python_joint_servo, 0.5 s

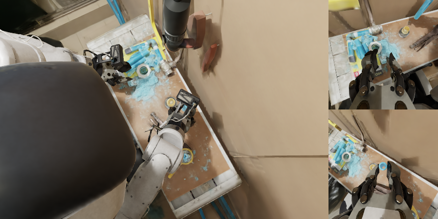R joints -92 -88 56 -118 -92 -1 59, 361 45 137, 61 48 -64, 57 -82 -6, 21. L joints 148 -38 -89 -129 53 12 2, 229 253 95, 76 -30 -58, -31 -95 9, 28. Camera 213 -76 1070, 8 15 -99, 90 -45 0
right.servo_j([-1.614, -1.544, 0.976, -2.062, -1.602, -0.024, 1.021])
right.gripper.move(0.021)
left.servo_j([2.576, -0.669, -1.553, -2.253, 0.931, 0.206, 0.043])
left.gripper.move(0.028)

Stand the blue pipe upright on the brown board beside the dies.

right.servo_j([-1.581, -1.537, 0.949, -1.923, -1.652, -0.011, 0.911])
right.gripper.move(0.006)
left.servo_j([2.502, -0.788, -1.569, -2.314, 0.867, 0.529, -0.307])
